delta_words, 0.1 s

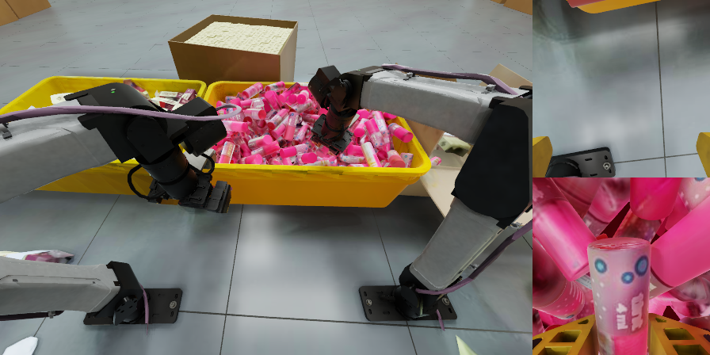R 174 420 464, 6 93 36, 79 18 -59, 29. L -147 383 247, 3 99 17, 99 0 -17, 94. Camera 566, 0 77 64, 100 0 0

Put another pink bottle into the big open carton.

R right 5 up 44 near 7 ccw 1 close 7 L right 0 tipaway 0 open 1
